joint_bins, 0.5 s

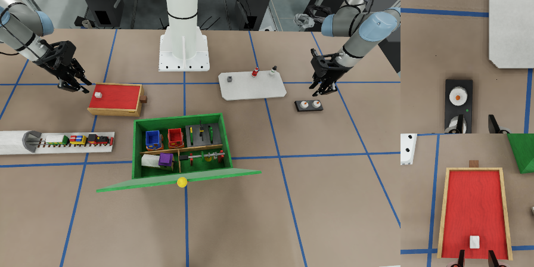R joints 37 -105 115 -40 121 -14, 307 -401 109, 2 34 -94, 100 -6 0, 37. L joints -46 -70 -112 -124 -120 32, 326 583 87, 0 0 -100, -100 -5 0, 38. Camera 804 7 707, -41 7 -91, 6 100 5

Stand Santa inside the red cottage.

128 128 128 128 128 128 110 141 131 118 129 136 116 112
